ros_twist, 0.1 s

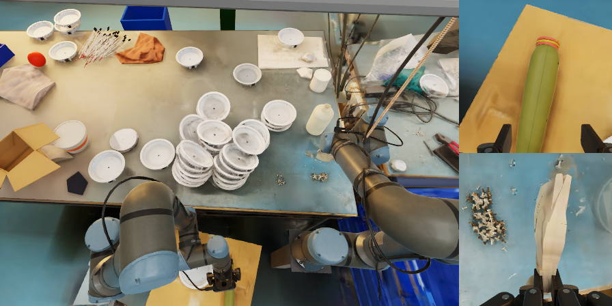R 405 -544 93, 0 0 -100, 97 -23 0, 11. L -143 -41 -108, -43 -10 -89, -19 98 -2, 70. Camera -107 -49 1074, 46 2 -89, 5 -100 1

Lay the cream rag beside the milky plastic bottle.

right_twist: {linear: {x: 0.196, y: 0.025, z: -0.040}, angular: {x: 0.00, y: 0.00, z: 0.00}}
right_gripper: {position: 0.000}
left_twist: {linear: {x: -0.037, y: 0.115, z: 0.003}, angular: {x: 0.00, y: -0.56, z: 0.99}}
left_gripper: {position: 0.058}
